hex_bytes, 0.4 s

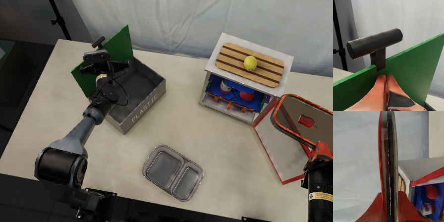R 395 596 173, 34 22 92, -7 98 -21, 14. L -225 690 553, -17 20 96, 99 1 17, 0. Camera 970, 0 90 43, 100 0 0

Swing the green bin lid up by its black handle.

800800800800800800FFF8187878868018107FEFFF
